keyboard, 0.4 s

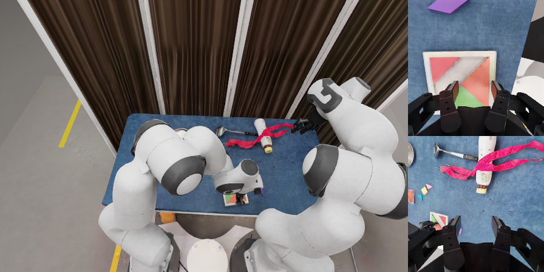R 462 842 601, -35 94 2, 92 33 22, 50. L 186 1082 372, -1 100 0, 12 0 -99, 54. Camera 1111, 2 83 56, 100 -2 0

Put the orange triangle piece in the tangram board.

L> d1 r9 w4 q4 x4
